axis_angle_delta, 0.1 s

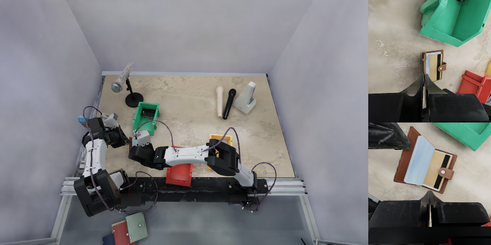R 152 216 64, 59 45 -67, 49 -86 -15, 0. L 215 302 77, 53 -33 -78, 14 -88 46, 2. Camera -161 20 962, 48 -1 -87, 0 -100 1

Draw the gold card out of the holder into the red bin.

right position: 0.0 0.6 0.5; rotation: 0.49 -0.48 -0.73 2.0
left position: 0.0 -0.4 -0.3; rotation: -0.79 0.05 -0.61 1.4; gripper: 0.0
